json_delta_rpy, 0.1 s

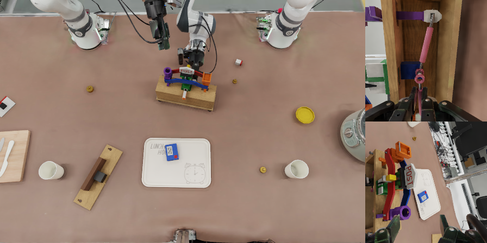R 282 -73 302, 80 20 -56, 60 -23 77, 60. L 329 51 72, 99 -9 -12, -12 -2 -99, 8. Camera 852 20 1050, -33 -2 -94, -1 100 -2

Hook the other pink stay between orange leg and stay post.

{"left": {"position": {"x": 0.4, "y": -0.1, "z": 0.1}, "rotation": {"roll": -0.1, "pitch": 0.0, "yaw": 0.3}, "grip": 0.00}}
